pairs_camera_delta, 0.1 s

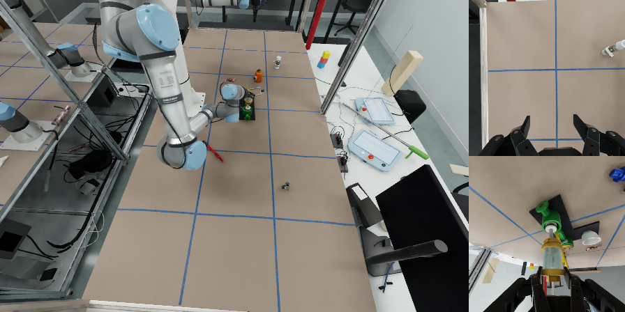R 94 -399 1271, 39 -25 88, -86 -43 26, 51. L 175 -1185 1731, -1 53 85, -7 84 -53, 87. Camera 1009, 1 -56 -83

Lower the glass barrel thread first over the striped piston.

R: position x=+0 y=+8 z=+13 rotation rx=+0.1 ry=+0.0 rz=+0.0 grip=-41 | L: grip=-1
